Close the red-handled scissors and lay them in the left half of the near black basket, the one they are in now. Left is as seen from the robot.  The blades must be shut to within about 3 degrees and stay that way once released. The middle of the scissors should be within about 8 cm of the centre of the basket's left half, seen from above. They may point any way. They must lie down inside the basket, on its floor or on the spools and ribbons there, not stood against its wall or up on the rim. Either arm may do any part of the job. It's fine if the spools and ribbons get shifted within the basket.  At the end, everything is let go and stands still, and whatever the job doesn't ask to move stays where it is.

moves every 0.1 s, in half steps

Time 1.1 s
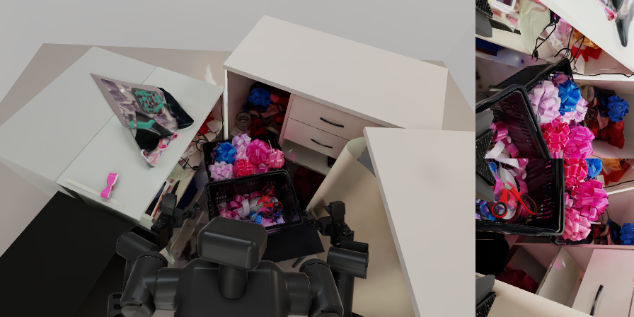C557 R587771365481559578597501523083e584755244 L450765371518555581598500478082e420758253

R477512511500496494500
R453524524498490489500
R435530527497484486500
R437530528499484485500
R435532527499484485500
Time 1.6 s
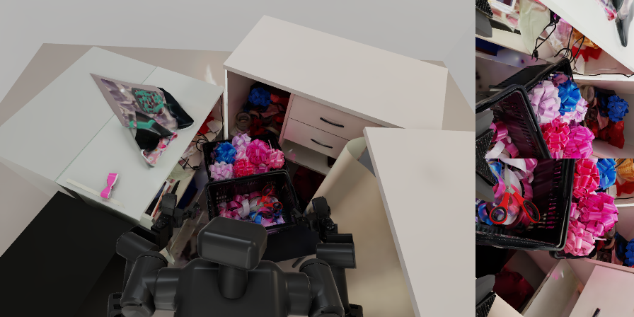C557 R576777371481562576594490532083e588755248 L450765371518555581598500478082e420758253

R437534528497484484500
R437532528495482483500
R442532526495482483500
R443532528497478480500
R440536530496476477500
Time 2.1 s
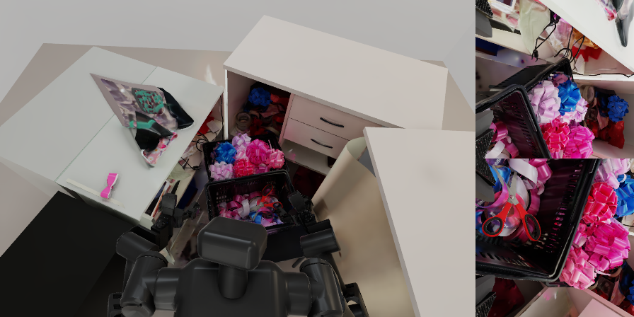C557 R561785378480568570585476547083e596753261 L450765371518555581598500478082e420758253

R456526522497482484500
R458528521495480483500
R454534526496474477500
R451534529494470475500
R454534526492470474500
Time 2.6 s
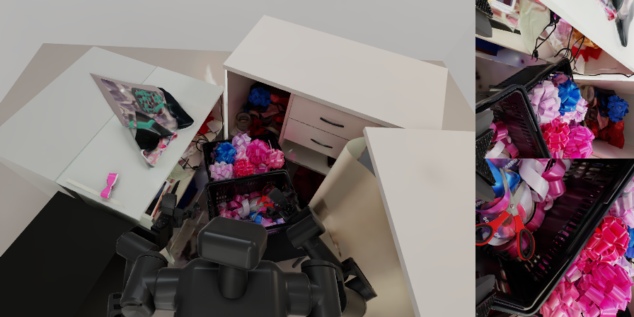C557 R550794384479575562566464566083e602749279 L450765371518555581598500478082e420758253

R464532523492472474500
R469530521492472474500
R475530521492470474500
R478528520493470472500
R483526517493472472500
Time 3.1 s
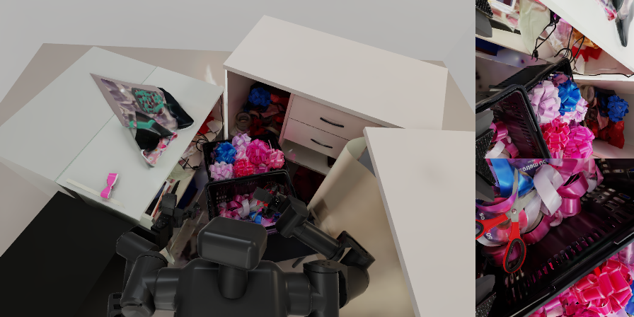C557 R542801389482584551537457582083e604741299 L450765371518555581598500478082e420758253

R484524515492472474500
R490524516491472473500
R493522514491472473500
R493520512492472474500
R496520511492472474500
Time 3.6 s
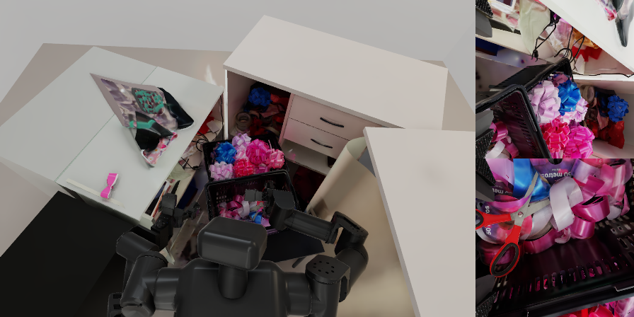C557 R540807391491591540505460591083e601731315 L450765371518555581598500478082e420758253

R498520510491472473500
R500518511491474473500
R505518510491474473500
R505518508491472473500
R510516508493474472500
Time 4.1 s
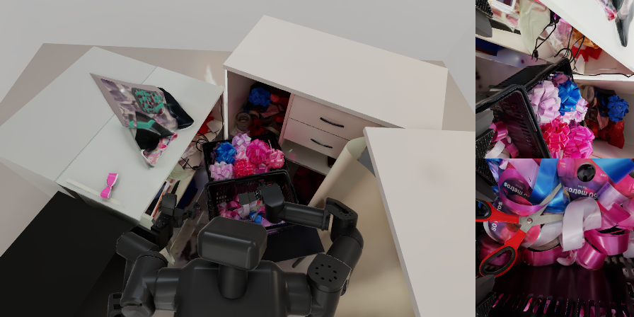C557 R540812393504595531474471592083e595724325 L450765371518555581598500478082e420758253

R510514508493474472500
R511514506492476474500
R512510507493480478500
R509508503493484483500
R509506503495484483500
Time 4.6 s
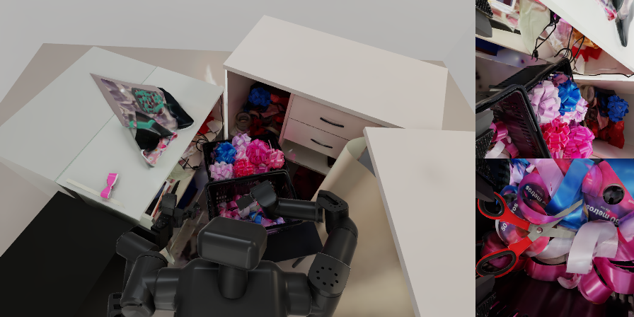C557 R542816393518595527452484587083e590720331 L450765371518555581598500478082e420758253

R509508503495484483500
R509508503495484483500
R507504505496490488500
R503500503498496495500
hold
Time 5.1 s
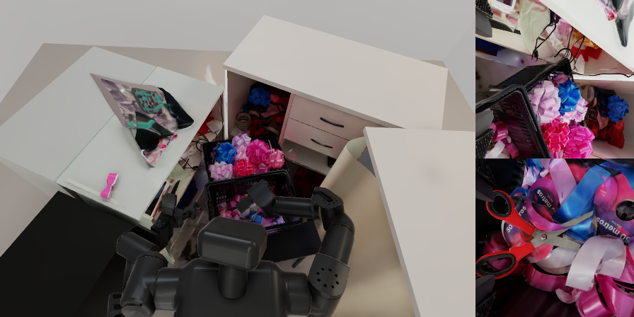C557 R544817394524594526444492582083e587719333 L450765371518555581598500478082e420758253

hold
hold
R501530503
R501560504503498499500
R501552498
R503552499
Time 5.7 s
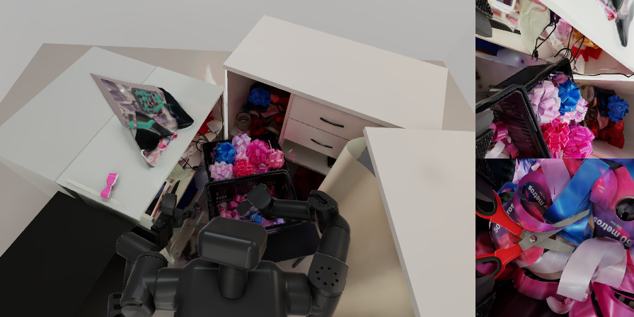C557 R544826395525593527443492582083e584723332 L450765371518555581598500478082e420758253

R502556507
R503546499
R506536502
R505534510
R505526504
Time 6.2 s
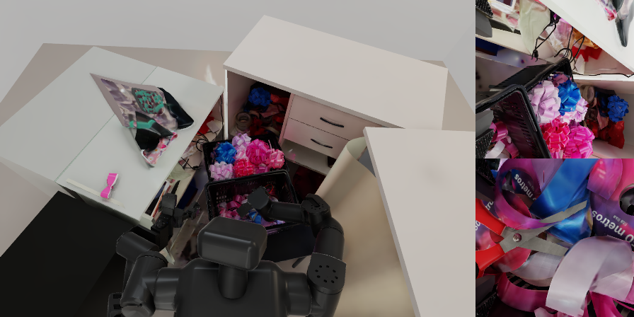C557 R545836396525593527443492581083e579728331 L450765371518555581598500478082e420758253

R503520503
R502520505
R501514503
R499502497500500500494
R494494498500500500494
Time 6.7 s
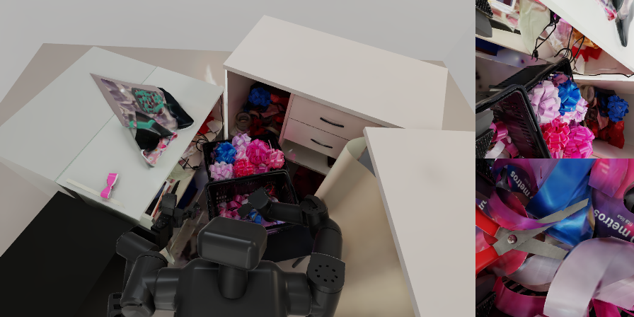C557 R546839397525593527443492582081e578730331 L450765371518555581598500478082e420758253

R495490496500500500483
R496488499500500500485
R496488499500500500474
R498488499502500501480
R496490499502500501471
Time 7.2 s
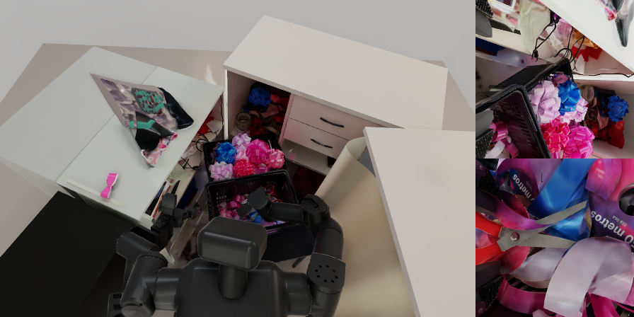C557 R545836396525593527443492582052e579729331 L450765371518555581598500478082e420758253

R497492497500500500478
R496496499500498500464
R498498499500498500472
R500500500500500500481
R500500500500500500480
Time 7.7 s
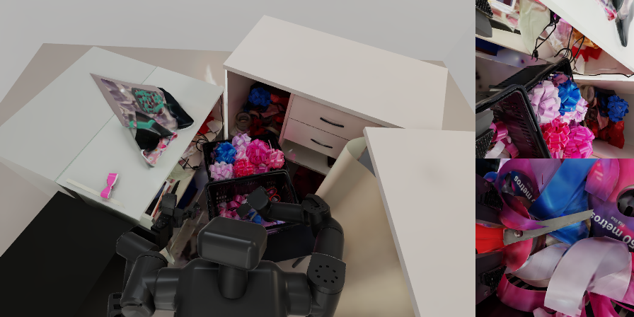C557 R544835396525593527443492582032e580728331 L450765371518555581598500478082e420758253

R500500500500500500480
hold
R493478495498504506490
R486456491495506509490
R466438481490510516490
R445436470487514519490
R434458464487514519490
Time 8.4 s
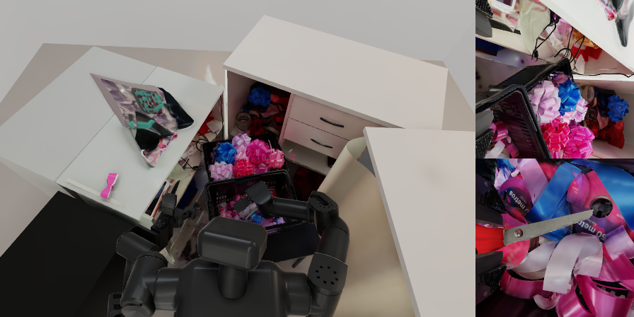C557 R537824390517597516451494587032e583725332 L450765371518555581598500478082e420758253

R433482461487512519490
R443496463488510517490
R443504463488510517490
R440510459485512518490
R446514461486512516490
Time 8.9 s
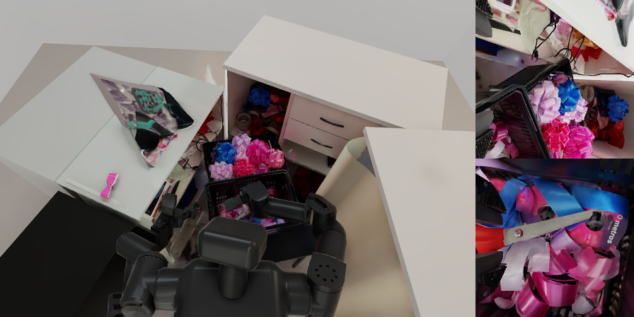C557 R523824379503600503461498592032e581728331 L450765371518555581598500478082e420758253

R457532472493508508490
R463548478499504504490
R466550475497502503490
R484528486
R491526495
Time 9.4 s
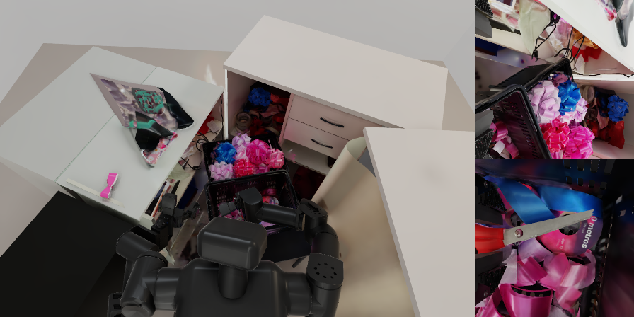C557 R515833375500600500464500593032e575734328 L450765371518555581598500478082e420758253

R492530497
R494532494
R498528495
R498522495
R497518497
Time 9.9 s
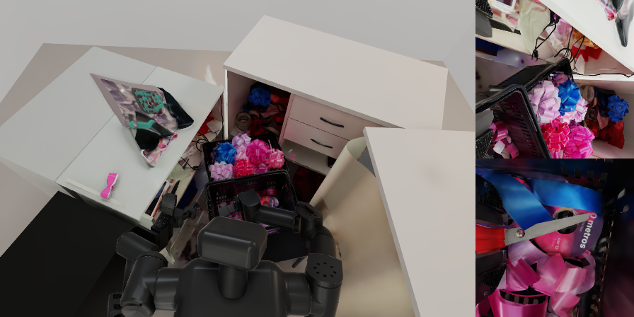C557 R515840374500600500464500593032e572737327 L450765371518555581598500478082e420758253

R495516496
R495514496
R495514496
R496512499
R499510497
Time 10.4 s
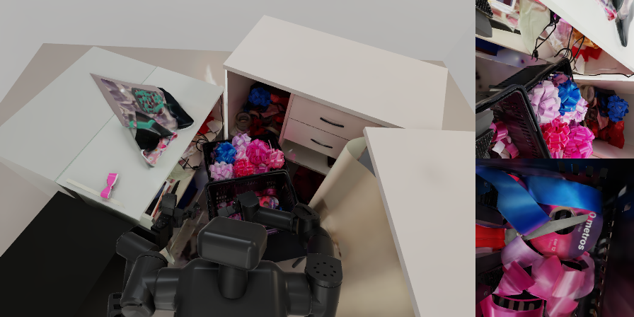C557 R514843374500600500464500593032e570738326 L450765371518555581598500478082e420758253

R498506499
hold
hold
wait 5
R500504500
R500510500
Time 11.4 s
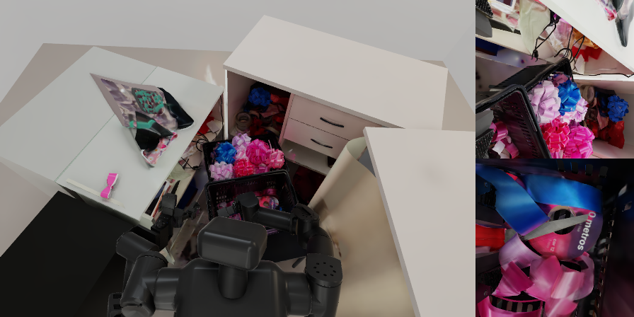C557 R514844374499600500464500593032e569739326 L450765371518555581598500478082e420758253

R501512498
R501508498
R500508500
R500510500
R500512500
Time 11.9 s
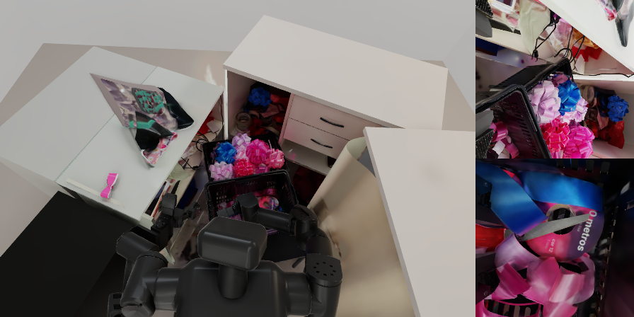C557 R514846374500600500464500593032e568739326 L450765371518555581598500478082e420758253

R501508498
R500500500
hold
R500498500
R501500498
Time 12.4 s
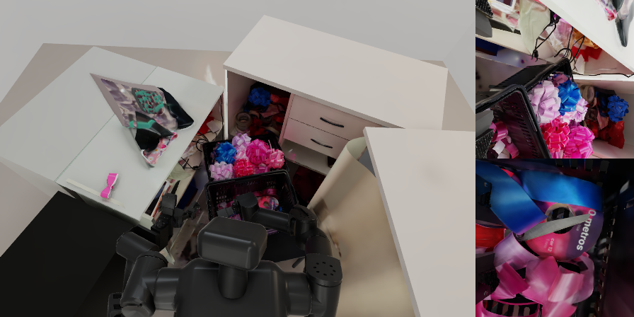C557 R513846374499600500464500593031e568740326 L450765371518555581598500478082e420758253

R503500499
hold
R504500501
R504498501500500500525
R502496501500500500525
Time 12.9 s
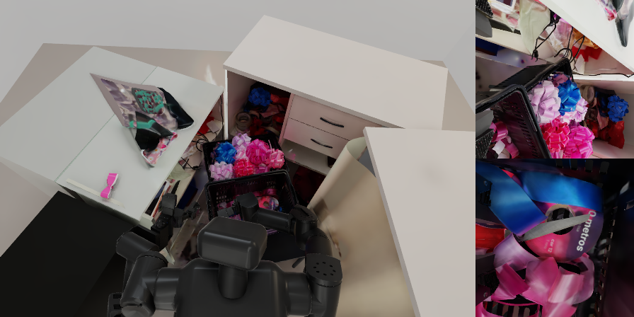C557 R514846374499600500464500593040e568739326 L450765371518555581598500478082e420758253

R502490501500500500521
R500484500500500500510
R503466503
R503450503
R502422507
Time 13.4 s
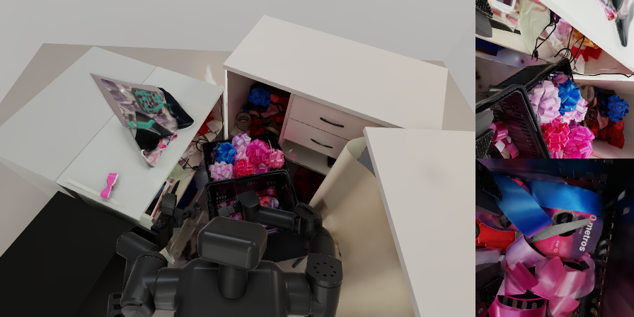C557 R515838373500600500464500593056e572737327 L450765371518555581598500478082e420758253

R502404505
R502394507
R502396505
R501396504
R502396505
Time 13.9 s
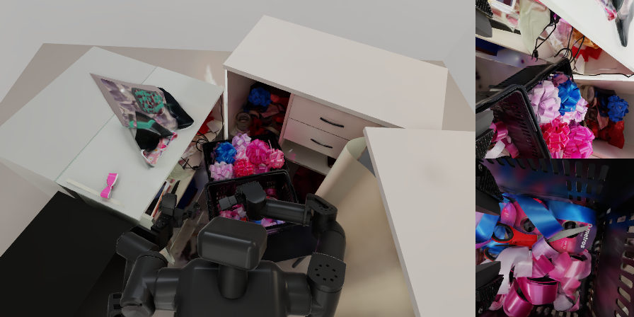C557 R517813374500600499464501593056e581728331 L450765371518555581598500478082e420758253

R500436506
R498478506
hold
hold
hold
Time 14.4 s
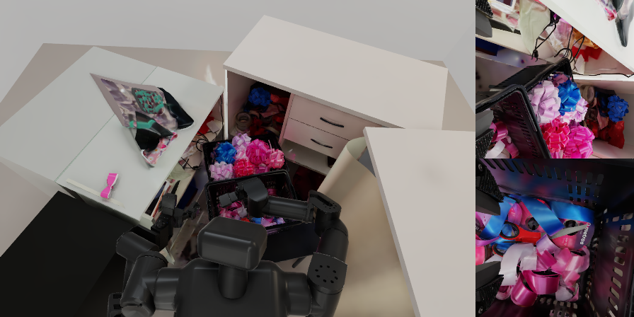C557 R516808375499600500464499593056e583725332 L450765371518555581598500478082e420758253

hold
hold
hold
hold
hold
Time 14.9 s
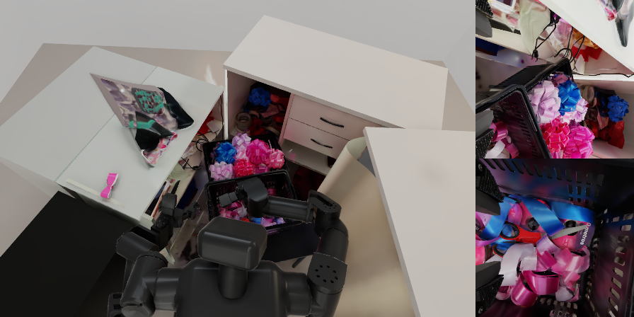C557 R516808374499600500464500593056e583725332 L450765371518555581598500478082e420758253

hold
hold
hold
hold
hold
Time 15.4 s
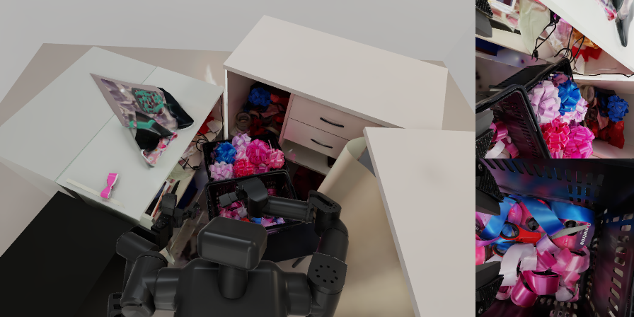C557 R516808374499600500464500593056e583725332 L450765371518555581598500478082e420758253

done
